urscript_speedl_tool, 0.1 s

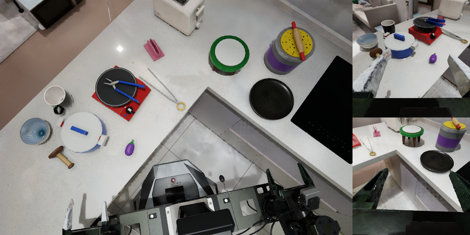R 360 718 -10, -20 21 96, 98 1 20, 101. L -283 710 -124, -14 15 98, 99 1 14, 101. Camera 933, 0 97 23, 100 0 0

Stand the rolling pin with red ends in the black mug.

speedl(in_tool([0.079, 0.000, 0.011, -0.01, -0.10, -0.01]), a=5) # right
rq_move(14) # right
speedl(in_tool([0.000, 0.000, 0.000, 0.00, 0.00, 0.00]), a=5) # left
rq_move(0) # left
